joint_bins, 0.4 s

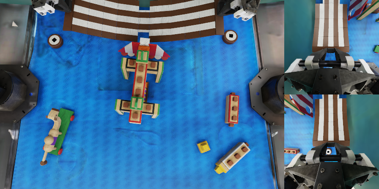R joints -58 -9 31 22 57 -67, 248 -236 144, 2 37 -93, 100 -3 0, 25. L joints 61 -7 29 -23 60 72, 261 244 140, -1 -38 -93, -100 3 0, 25. Camera -138 9 678, 20 0 -98, 1 -100 0

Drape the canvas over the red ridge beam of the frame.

129 116 78 119 187 151 0 127 116 78 135 185 104 0
